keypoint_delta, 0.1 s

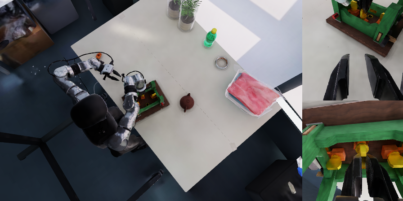R -60 1187 357, 8 99 -15, 92 -1 40, 7. L -202 1155 449, 81 49 -33, -38 0 -92, 23. Camera 1257, -1 97 26, 100 1 0

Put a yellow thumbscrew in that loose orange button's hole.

R500506497516500501500500502 L500500500498500496502500504
